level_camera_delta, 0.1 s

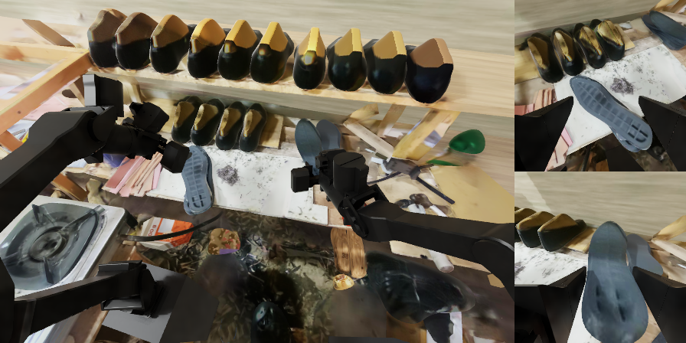R 164 480 384, -13 40 91, 99 -1 15, 56. L -213 407 381, 37 74 56, 84 0 -54, 86. Camera 591, -1 80 60, 100 1 0

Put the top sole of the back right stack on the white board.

R461507451504491500488 L500500500500500500499
